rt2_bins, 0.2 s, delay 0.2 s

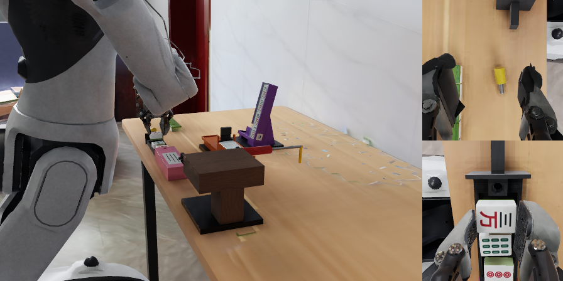R 208 237 50, 1 37 -93, 100 -3 0, 36. L 246 391 115, 1 -72 -69, -100 -1 0, 53. Camera -75 -1043 442, 33 89 -31, 94 -34 0

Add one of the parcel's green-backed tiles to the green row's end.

0 131 118 142 156 133 134 255 131 117 134 108 125 134 140
